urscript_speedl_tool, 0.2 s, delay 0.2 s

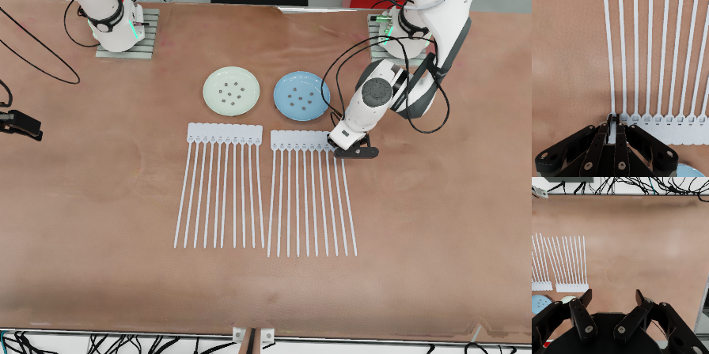R -497 614 289, 0 100 9, -100 -1 5, 89. L 267 999 434, 0 100 2, -100 0 0, 12. Camera 1022, 1 95 31, 100 -1 0

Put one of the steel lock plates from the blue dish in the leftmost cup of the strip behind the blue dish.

speedl(in_tool([0.000, 0.000, 0.000, 0.00, 0.00, 0.00]), a=5) # right
rq_move(0) # right
speedl(in_tool([0.001, -0.002, 0.000, 0.00, 0.00, 0.00]), a=5) # left
rq_move(222) # left
